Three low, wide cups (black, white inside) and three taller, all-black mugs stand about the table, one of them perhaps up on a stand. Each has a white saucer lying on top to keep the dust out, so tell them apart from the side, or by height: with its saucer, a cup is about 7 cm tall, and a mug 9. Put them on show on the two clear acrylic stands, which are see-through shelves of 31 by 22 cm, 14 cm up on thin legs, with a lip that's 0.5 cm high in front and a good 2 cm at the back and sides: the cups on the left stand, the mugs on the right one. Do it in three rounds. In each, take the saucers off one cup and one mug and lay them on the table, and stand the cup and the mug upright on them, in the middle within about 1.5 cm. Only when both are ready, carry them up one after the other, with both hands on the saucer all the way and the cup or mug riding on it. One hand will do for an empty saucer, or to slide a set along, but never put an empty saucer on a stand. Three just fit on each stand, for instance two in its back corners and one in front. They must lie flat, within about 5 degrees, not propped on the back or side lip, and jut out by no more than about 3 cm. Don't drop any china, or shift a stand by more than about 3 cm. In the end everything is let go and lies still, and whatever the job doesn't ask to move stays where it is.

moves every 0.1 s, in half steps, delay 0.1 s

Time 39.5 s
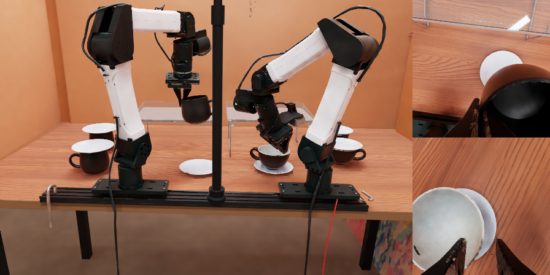C518 R561588496538586534547514413027 L482555508494598521599503512007

L511562481509436507494
L509572483507436512494
L507574485507438514494
L503574486509440513494
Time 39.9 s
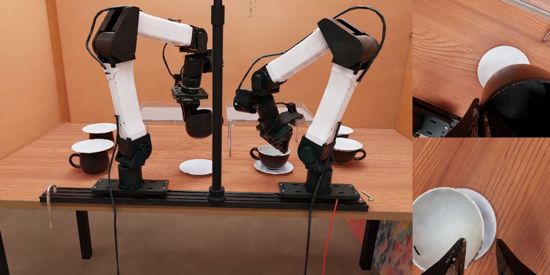C518 R561588496538586534547514413027 L485567503484597517592509538007

L499570488509444513494
L496546494511458511494
L496540496511466511494
L496536500513474509494
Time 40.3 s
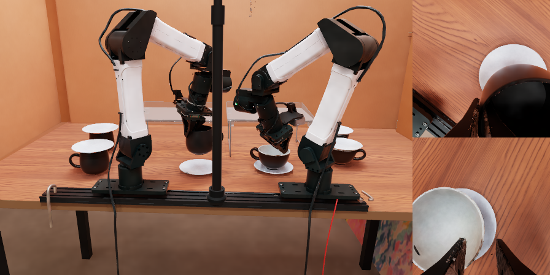C518 R561588496538586534547514413027 L486578500475596510580515558007

L496538498511478509494
L492530499509482509494
L492524503509488507494
L494520504510494505494
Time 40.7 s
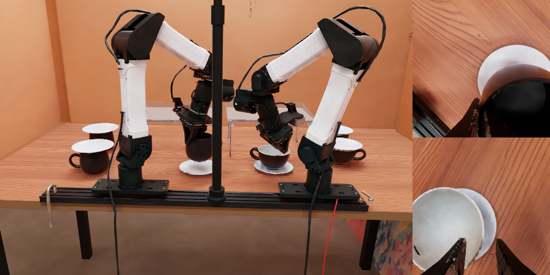C518 R561588496538586534547514413027 L486584499471595508573516566007

L492520505508498505494
L492518505509498507494
L492518505507500508494
L492518505509500507494
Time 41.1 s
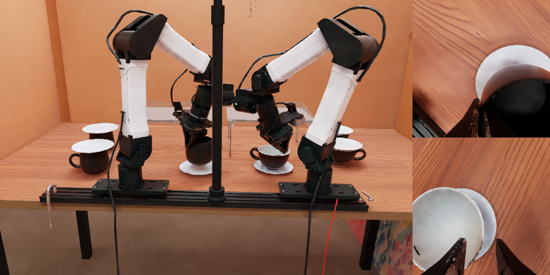C518 R561588496538586534547514413027 L486587499472596509572515568007

L492516505509500507494
L492508505509500507494
L490504507509500507494
L492500507508500505494
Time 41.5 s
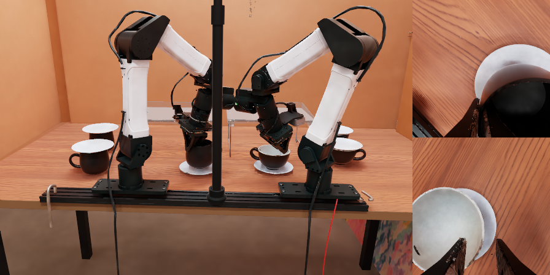C518 R561588496538586534547514413027 L486589499471595508572516568007

L492500507508500505494
L492500507508500505494
L492500507508500505494
L492500507506500506494
L496498504504500504494
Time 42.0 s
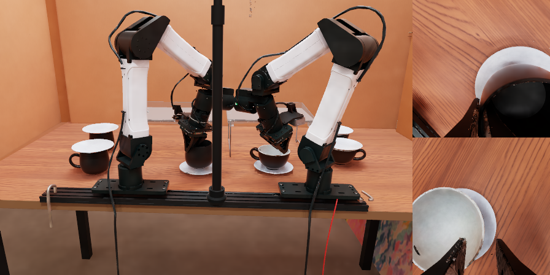C518 R561588496538586534547514413027 L486589499470595510572516568007

L498498504
hold
hold
hold
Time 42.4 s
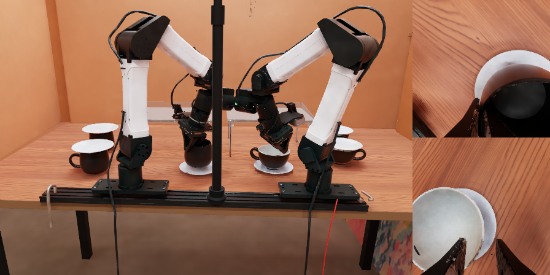C518 R561588496538586534547514413027 L485589500469594512571515568007

hold
L504504500
L506506502
L506510502
L504514502
L502510500
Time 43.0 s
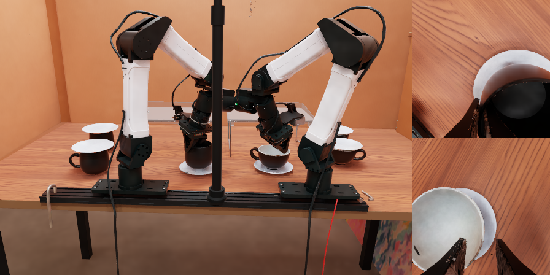C518 R561588496538586534547514413027 L486590500469594512571515568007

L498506496
L498504496
L500504496
L500504496500500500524
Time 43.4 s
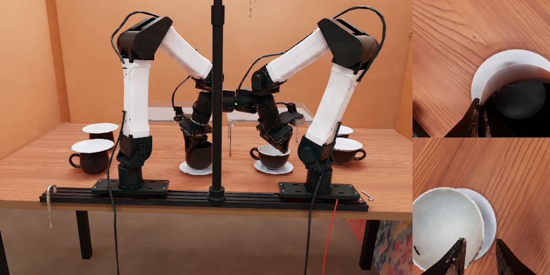C518 R561588496538586534547514413027 L486591500469594512571515568007

L498504496500500500524
L498502498498500500516
L498502496
hold
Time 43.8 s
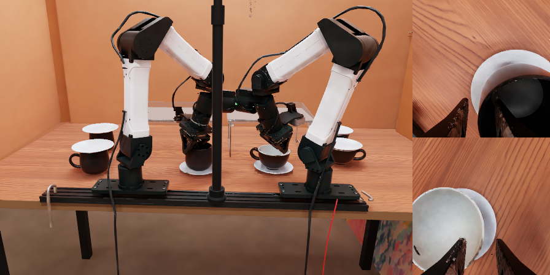C518 R561588496538586534547514413027 L486591500469594513571515568029

hold
R479492493503492508500 L508474493
R461484487507486518500 L517446489
R443484482510480525500 L528432492503504486500
R436490480508480530500 L540430503510508469500
R436504480506480530500 L522442498509512459496
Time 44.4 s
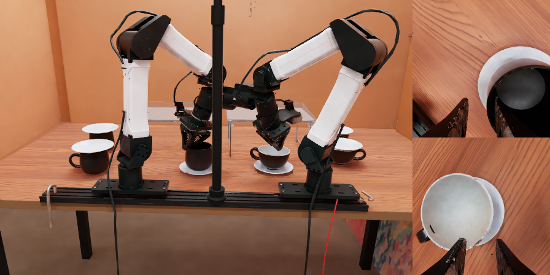C518 R554585495527587541552523418027 L486586498468594512572516567029

R436512480504480530500 L512452497509520453500
R440522476504478528500 L493470490507524453500
R440524476504478528500 L479484485503526458500
R442528478504478528500 L473496484503528458500
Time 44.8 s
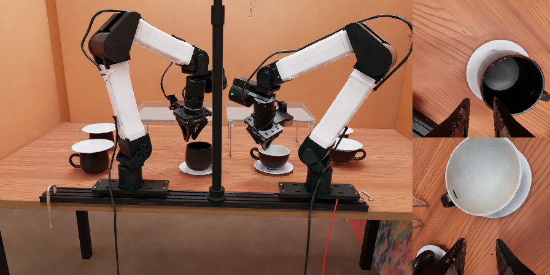C518 R543584494506587550556538427027 L487579498493597521577492563026

R442530478504478526500 L473502484505530456500
R444536478504478524500 L473512482505532456500
R444538478504476524500 L477518480507534453500
R448542479504476524500 L481528481509536453500
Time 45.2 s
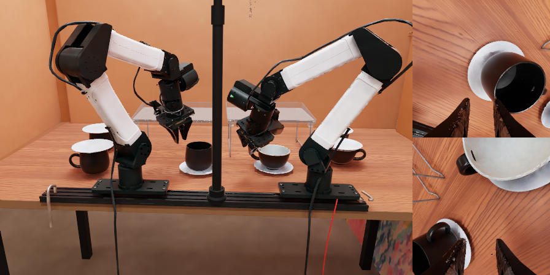C518 R532587492485582555555554436027 L479581497517595526577471557026

R450544479506474522500 L487532481513538451500
R452548479505472520500 L497538482515540451500
R454554479505472518500 L503542484519542449500
R464562478505472514500 L515540487522542448500
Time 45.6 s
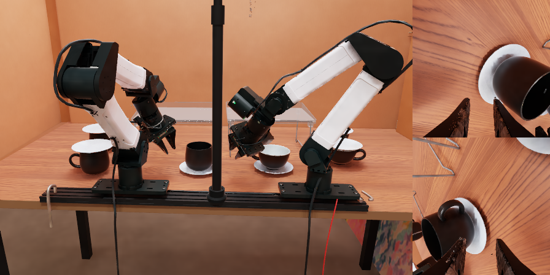C518 R521590492463572559548569446027 L472589496538588529571452551026

R474564478503474508500 L523530490525540452500
R482560477502476504500 L528522492525536458500
R489554479500478500500 L528512496524530464500
R494548478500480498500 L528506500522524468500
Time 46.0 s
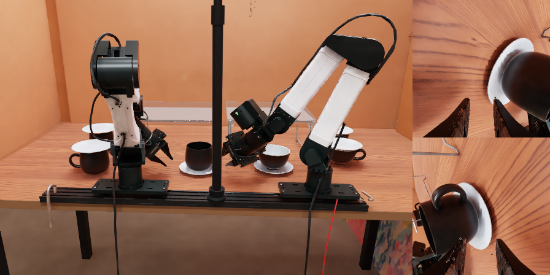C518 R514596492449563559543578454027 L471598495558576530564435540026

R497542480500482496500 L524500502520520473500
R499538482500484496500 L520500501516514477500
R501536484500486496500 L518498503517512479500
R501534486500486496500 L516498503515510481500
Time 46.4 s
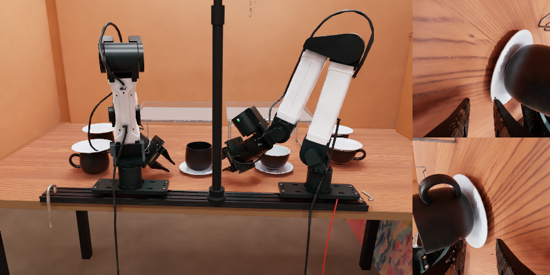C518 R512599492444560557542580457027 L473602495567568529560427533026

R501534486500488496500 L516500501513508481500
R503532486498488496500 L514496503511508483500
R509528485498490494500 L512492501509506485500
R509524485498492494500 L508486503509504487500
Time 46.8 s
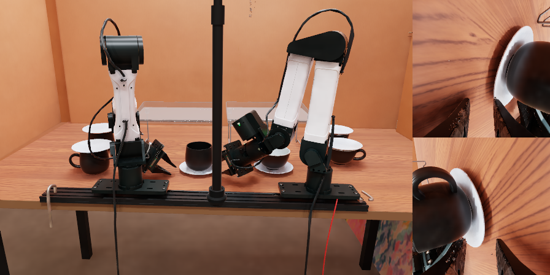C518 R510602491440558556541582460027 L474604495571564529557423529026

R509518489498494494500 L506484506509504489500
R509518489497494492500 L506486506509504491500
R509516489498494494500 L506486506507504491500
R509516489498494494500 L504488506508502493500
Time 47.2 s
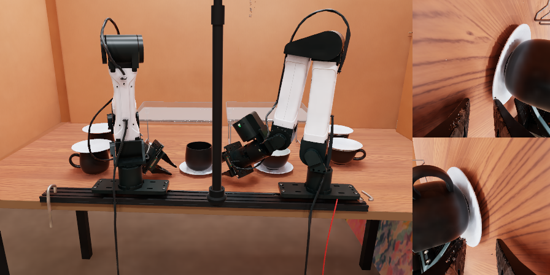C518 R510602491440558555542582460027 L474604495573561529555421527026

R507514491500494494500 L502490506504500496500
R504508496 L502494504
L500496504
L498498504
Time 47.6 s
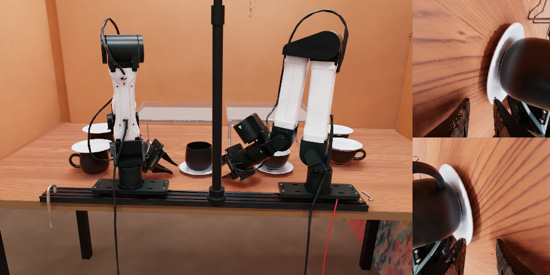C518 R511604489440560553545580460027 L475603495575559530553419526026

L498498504
L498498504
L498498504
hold
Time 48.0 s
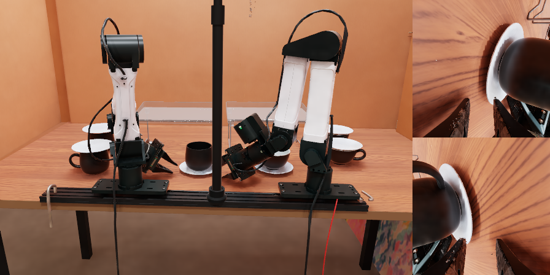C518 R511604489440560553545580461027 L475603495575559530553419525026

hold
hold
R493512511500502500495 L501514512
R485526519498502500495 L501528520
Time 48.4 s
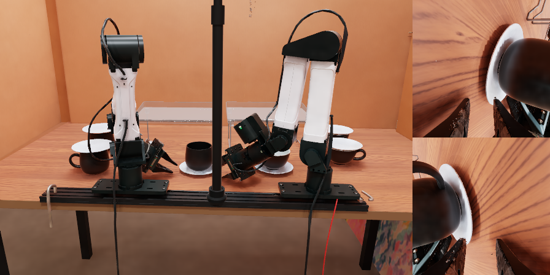C518 R511604490440559553545581461026 L475603496575559531553419524026

R487526515 L503528510
R479514513 L514524495490500499500
R483518509 L518520497494500500500
R479518511 L524520492490500499495
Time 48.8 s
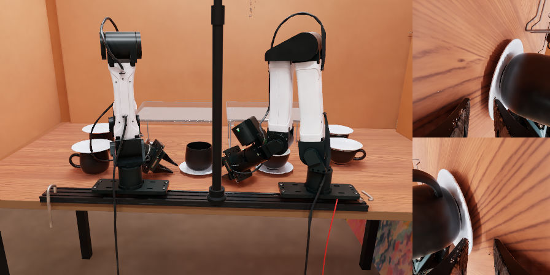C518 R509606493440558555542582461022 L475605501574557534554418520026

R481516511498496494500 L525522480482498497495
R486516507496496494500 L519518481482496499500
R488514505496496494500 L517516481484496501500
R488512505496496494500 L515514483486496501500
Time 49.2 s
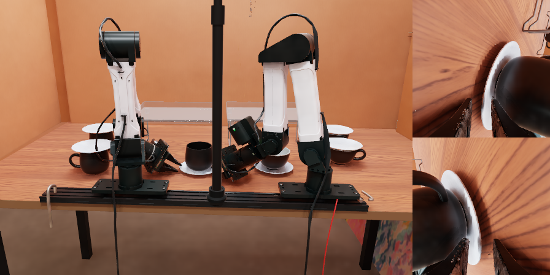C518 R506606495439557556541582461022 L479605502575557533553418520022

R486512505496496494500 L515512487488496501500
R484510505496496494493 L513510489490496503493
R484510505496498494493 L511510489490496503493
R488506503 L505510488492496503500
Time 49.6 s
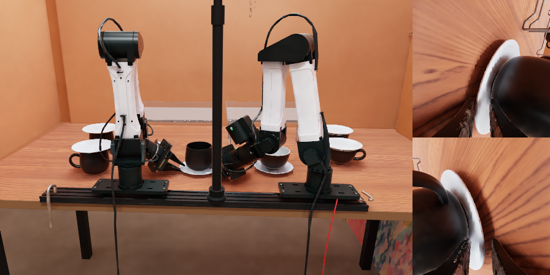C518 R505607496440558554543581461017 L481605502576557531553418523017

R490504503 L501512488494498502500
R492504503 L501510488
R492504503 L501510486
R492504503 L501510486
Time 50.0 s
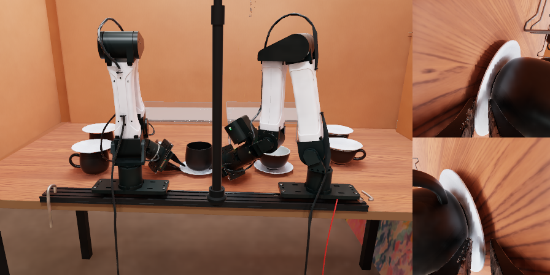C518 R505607496440559554543581460015 L482605503575558532553418524016

R492504501 L501510486
R494504500 L499508488
R496504498 L499506492
R498504498 L500504496
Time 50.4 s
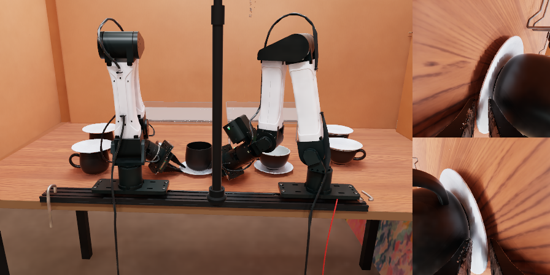C518 R504607497440559554544581460015 L482606501575558531553419525016

R500504498 L500504498
R500504498 L498504498
R502504498
R502504498
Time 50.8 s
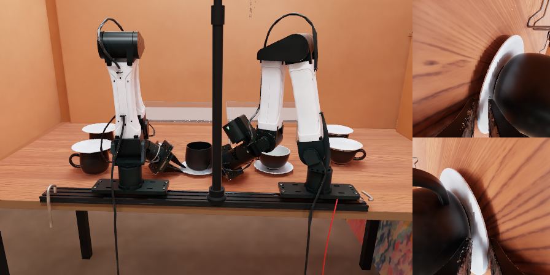C518 R503607497440559554544581460015 L482606501575558531553419525016

R504504498
R502504498
R502504498
R502504498
R502504498500500500485 L498502498498498502485
R502504498500500500485 L500502498498500502485
R502500498500500500492 L500500498498500500494
R502500498500500500493 L500500498498500500494
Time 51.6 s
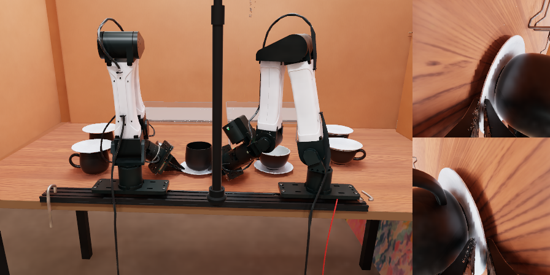C518 R503608497440559554544580460009 L482606501575559531553419525007

R502500498500498500493 L500500500500500500494
R506478498508500497493 L504478502508500499494
R512456497516500497493 L510454499516500497494
R522428500516502499493 L522432498516502497494
R534412506518506499493 L533414510518506497494
R541402511518508501493 L539406515518506495494
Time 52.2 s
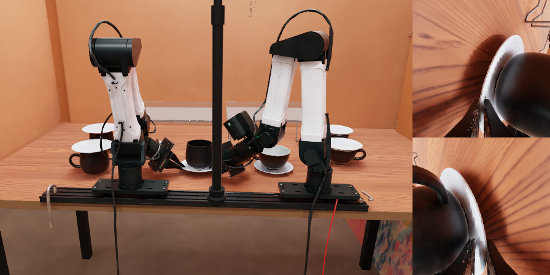C518 R505603494440561551546579460009 L483602498574560531553420528007

R543402515520508501493 L542400523518506497494
R543400519520508503493 L544396527518506499494
R544398521520508503493 L544394531520504499494
R542396525520508503493 L544396533520502499494
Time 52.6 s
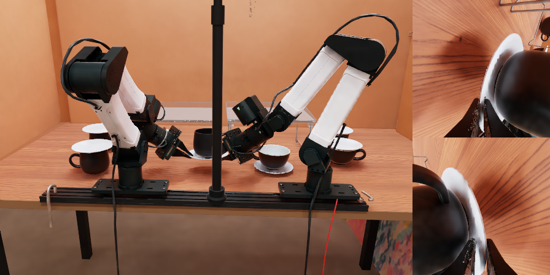C518 R512592492441562552546578459009 L490591496576559528554420526007

R542394527520508503493 L546394533518500499494
R546398529520508503493 L551396537518500499494
R550398531522506502493 L553394536520500499494
R554400534522506502493 L557398540520500499494
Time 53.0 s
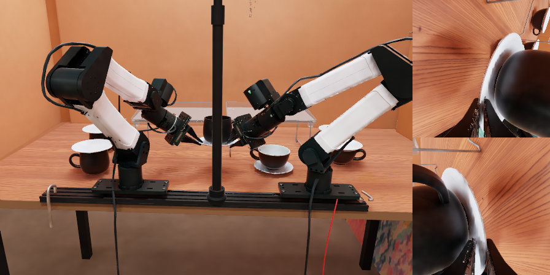C518 R519581492442562553545578457008 L497580496576559526554420524007

R557404536520506503493 L561402542518500499494
R561408540520508501493 L565408546518500499494
R561406542522506502493 L568412549518500497494
R565410548522506500493 L570416555518500497494
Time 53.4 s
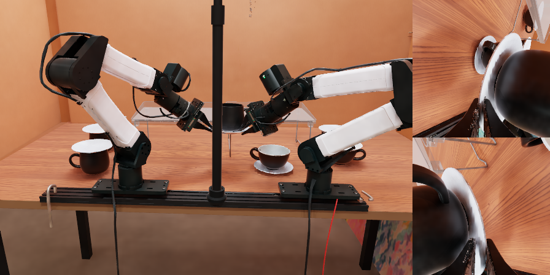C518 R529572494443562554543579456008 L507571499576560524556420523007

R568412551524506500493 L572418559518502497494
R568416557526506500493 L573424563520502495494
R566422560526504498493 L573430567520502495494
R566428562524502496493 L573436569518502495494
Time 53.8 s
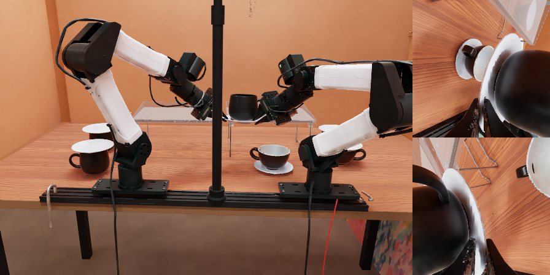C518 R539565500444561556540579454008 L518564506576561523557421522007

R567430564526502494493 L573440571516502495494
R565432568528500494493 L571442573518502495494
R565434570528500492493 L571444575518504495494
R563436572528500492493 L571448577518504493494
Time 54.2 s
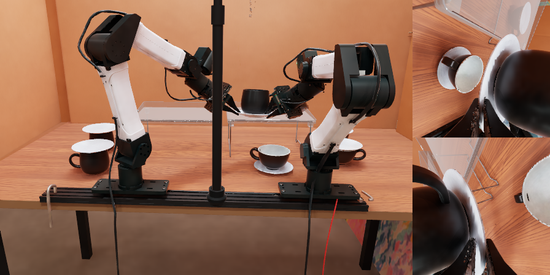C518 R550563509444561556537579451008 L528561515576561522558421522007

R563440572527500490493 L572450579518504493494
R563442574527500488493 L570452579520506493494
R563442576527500488493 L570452581520506493495
R562446578527500488493 L568454584520506493495
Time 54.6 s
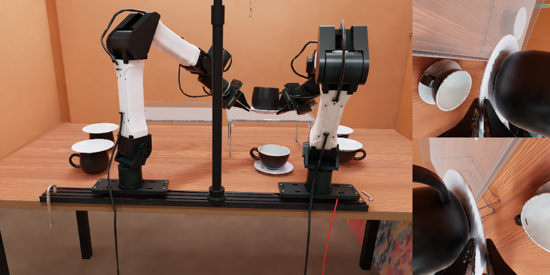C518 R559562518445561557535579449008 L538561525576562521558421521007

R560448580527500488493 L566456586520508493495
R558452580527500488493 L564460586518508493495
R556452582527500486493 L566462584518510493495
R554456582527500486493 L564466584517510491495
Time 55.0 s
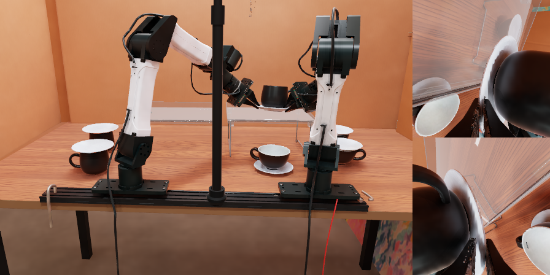C518 R568563529447561559533579448008 L547561536576562520559422520007

R552456583525498486494 L562468584517510491495
R550460583525498486494 L560470584517510491495
R548462585525498486494 L560472584517512491495
R546468585525500486494 L556478584517512491495
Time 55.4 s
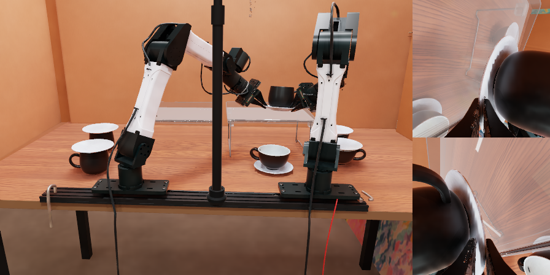C518 R577565540449561561531579448008 L556564548576562518559421519007

R544474583525500486494 L552484585517512491495
R533484570523500486494 L543494571517512491495
R526490558521498487494 L534502560519510491495
R515492539519496487494 L523502541517510491495
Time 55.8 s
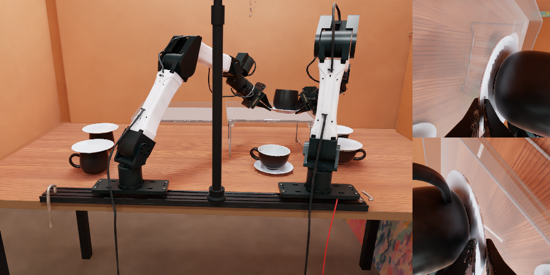C518 R583570550451559564531580449008 L562568558577561517559421517007

R510502527517496489494 L516514527516508493495
R505510516513496489494 L513522517514508495495
R503518508509498489494 L511530509510508497495
R500516502505498492494 L506528504508508499495
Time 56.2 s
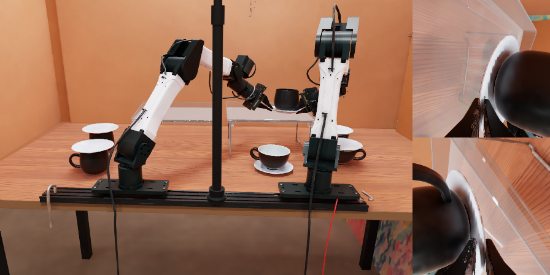C518 R584571555452556567532583454007 L563569562579558520557419514007

R500516498496498496494 L504526502498508502495
R498514498486498499494 L504526500488508507495
R498512500488498497494 L506524500490508505495
R500512500494498494494 L508524499496508500495
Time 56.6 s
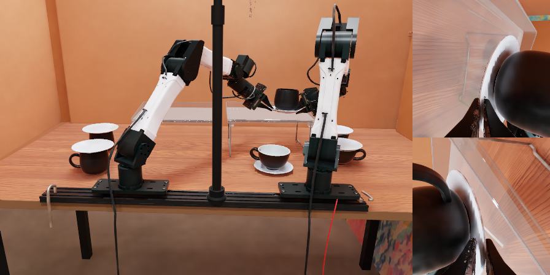C518 R584571555451556566531583453007 L564569563578559519557420515007

R500514500498498494507 L508528499498510500508
R500514500498498494500 L508528499498510500500
R500514500498498494500 L508528499498510500500
R500514500496500494500 L508526499498508500500
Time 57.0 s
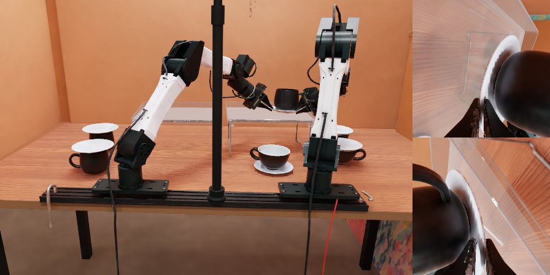C518 R584571555450557566532582453008 L563569563578560517558420515007

R500512500496500496500 L506524502
R504508506 L507520510
R509506511 L511518513
R511506513 L513514513
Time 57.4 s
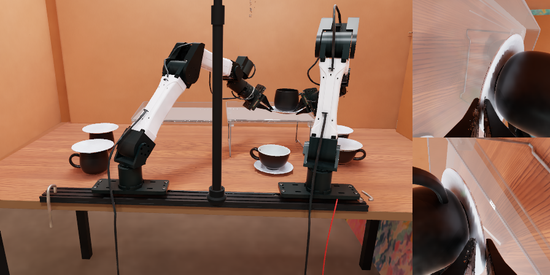C518 R585572555450557565534582454008 L564570564580559514557419514007

R513504513 L513514513
R513502513 L515512513
R515500513 L515512513
R513500509 L513512509
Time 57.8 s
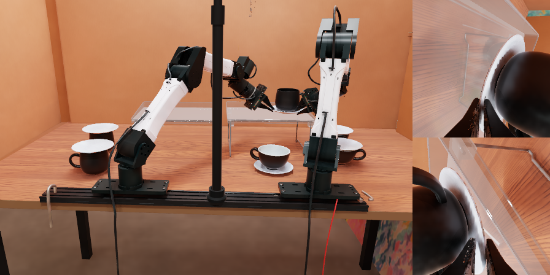C518 R586572558450558564535581453008 L565571566580559514557419513007

R508500505 L510512503
R506500502 L508512499
R506500500 L506512498
R506500500 L506512498
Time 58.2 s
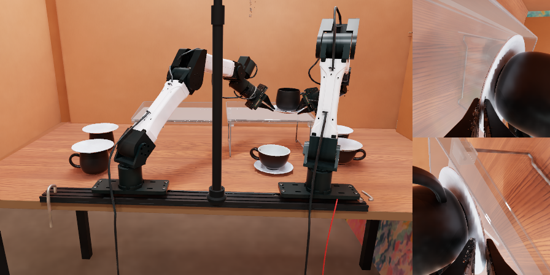C518 R587572559451558564535581453008 L566571567580559514557419513007

R506500500 L506512498
R506500500 L506512498
R506500500 L506512498
L506512498
L504512498
L504512498
L504512498
L504512498
L504512498
R504498496500502500514 L496508496498498502514
R505496492 L490502495498498502506
R516482477500500498505 L465482490498498502506
R531476462 L441464484
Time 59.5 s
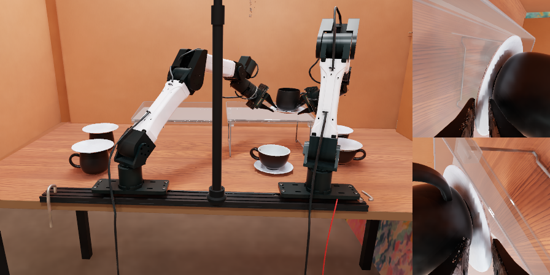C518 R586571558448557564533582453020 L567570567580558515557419512016

R534474472503504492500 L445464486
R544444471511502487500 L435436484
R551418460511500485500 L421408483
R553402454517498483500 L414394468504494498500
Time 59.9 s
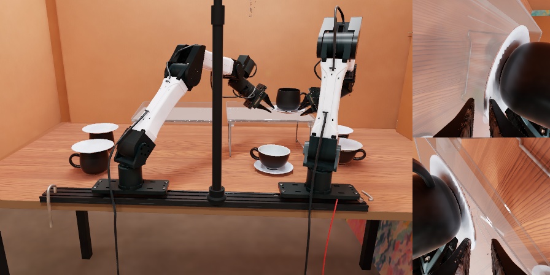C518 R588571551446561558526578443018 L563570563577562513560422516018

R542390465529492478500 L423384461510488493500
R519392463535486478500 L438380444513486491500
R505394460537484477500 L450376437515486487500
R495410452537482479500 L455386431515486487500
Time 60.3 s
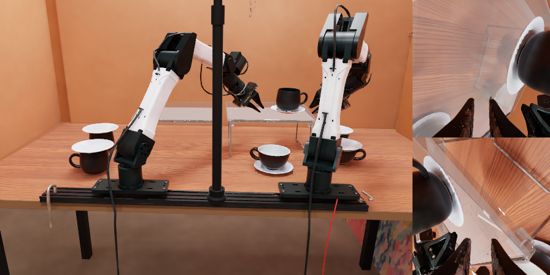C518 R595565540448565555525574437018 L552568556572567516564426522018

R486426449537482483500 L464400420513486487500
R478452447533480486500 L468416418511488487500
R470476444529480488500 L468428418509486487500
R468490448529482490500 L469438422509486487500
